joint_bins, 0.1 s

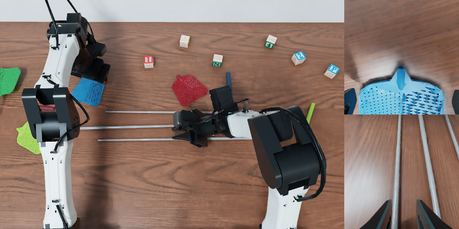R joints 18 117 54 -2 -55 -64, 321 -11 34, -1 85 -52, 100 4 5, 25. L joints 1 154 140 -73 3 20, 524 270 26, 6 -2 -100, -30 -95 0, 90. Camera 3 -16 893, 41 2 -91, 1 -100 -2

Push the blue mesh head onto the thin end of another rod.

128 129 128 129 128 128 67 128 129 129 127 128 128 255
